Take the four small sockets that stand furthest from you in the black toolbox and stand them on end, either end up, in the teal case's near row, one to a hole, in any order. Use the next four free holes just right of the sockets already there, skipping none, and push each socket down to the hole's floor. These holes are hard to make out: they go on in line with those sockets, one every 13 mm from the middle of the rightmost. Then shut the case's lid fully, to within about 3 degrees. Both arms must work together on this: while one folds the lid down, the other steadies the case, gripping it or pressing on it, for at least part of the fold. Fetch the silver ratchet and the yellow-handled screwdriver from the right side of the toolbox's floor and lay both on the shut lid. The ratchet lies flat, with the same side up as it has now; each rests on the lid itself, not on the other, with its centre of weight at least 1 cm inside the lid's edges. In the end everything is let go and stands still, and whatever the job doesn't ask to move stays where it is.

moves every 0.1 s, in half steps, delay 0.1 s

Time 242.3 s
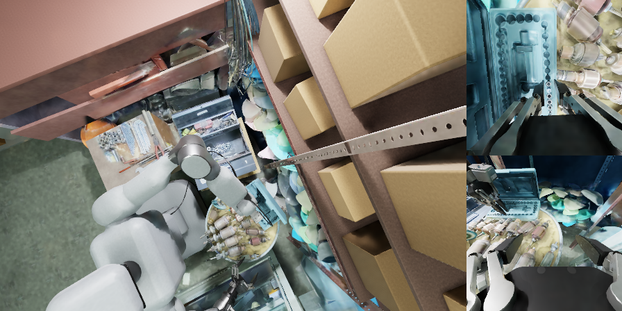C585 R527773135561557554564503423101e392734079 L527794201513597481421499438020e471661266

L484490491
L484506495
L492512502e504500494
L498516504e504502494
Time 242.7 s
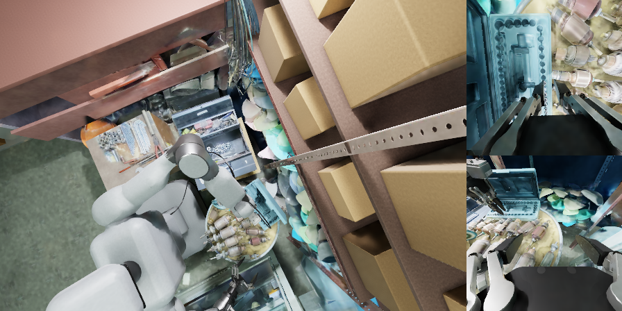C585 R527773135561557554564503423101e392734079 L526794200514597481421499438020e470660266

L498516506
L500512502
L500512502
L502506500
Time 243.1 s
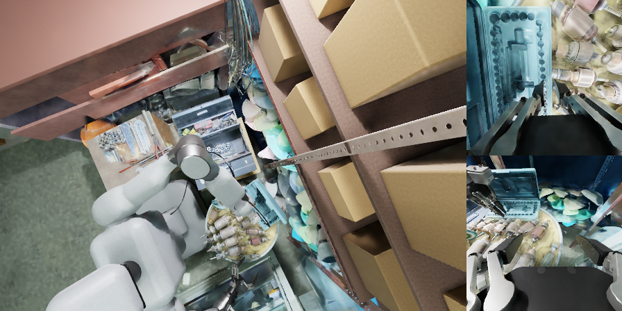C585 R527773135561557554564503423101e392734079 L525796200514597481422499438020e471661265

L502504502
L500504502
L500504502
L500504502
L500504502
L500504502
L500504502
L500504502
L500504502
L500504502
L500502502
L498502502
R515508527498494498483 L500474502
R530514551496488494483 L500446504
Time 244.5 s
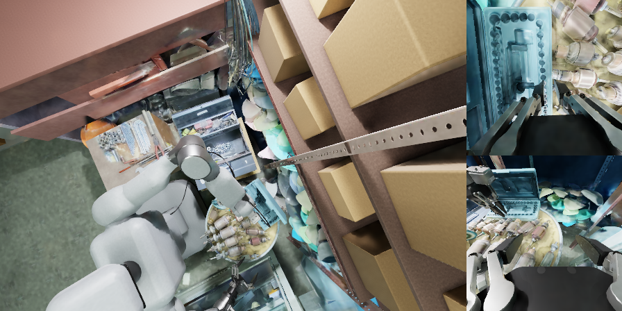C585 R528773137561558554565502424097e396736077 L525796200513597481422499438020e469658267

R546520582496480490462e588530448 L503404516494500496496
R556526597496476490472e615534445 L505382528488502489500
R553530605496474492460 L512374551481502483494
R557528603496476490470 L513374559475502479491
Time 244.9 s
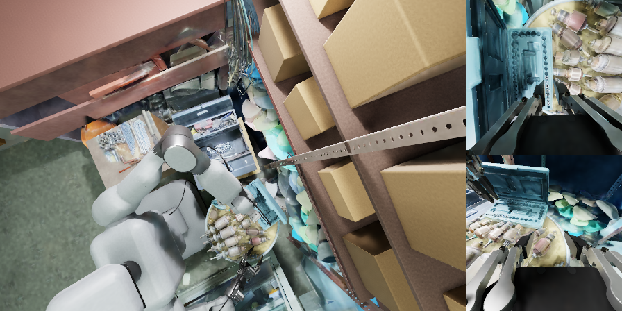C585 R538778154556555562576495435053e414742071 L526774205519594472420498439016e458649274

R559528601496476490460 L541394572479498481491
R557530599494476490470 L563414573485500485494
R550538586496484494472e606530511 L593448572492498490495
R543546576498490496484e583526522 L611472571496496494500
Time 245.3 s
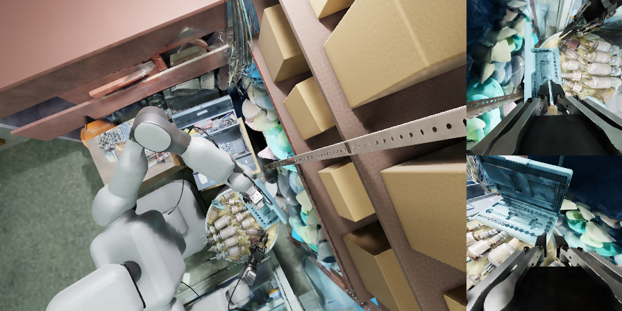C585 R548783172551554567584488447010e434750071 L535758217527588461420499440003e446645283

R529552557498494498495 L594516552
R524550545 L574550543
R513538525 L531570521
R506524510 L506570508
